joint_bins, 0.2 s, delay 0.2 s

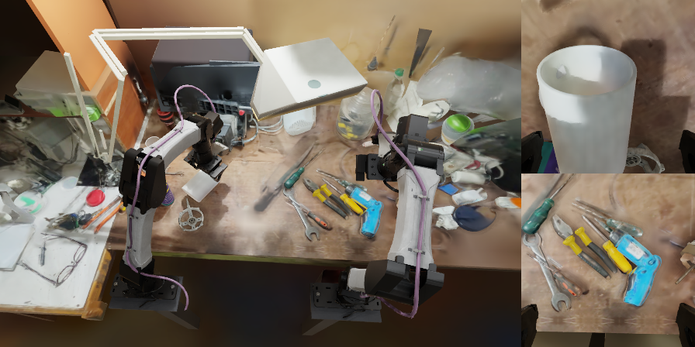R joints -12 75 91 -79 -6 -11, 279 -351 313, 45 1 -89, 1 -100 -1, 90. L joints -21 124 106 -74 0 11, 383 162 108, -4 1 -100, -53 -85 1, 90. Camera -187 -48 986, 55 2 -84, 5 -100 1

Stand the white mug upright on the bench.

128 128 128 128 128 128 255 130 126 124 129 128 132 255
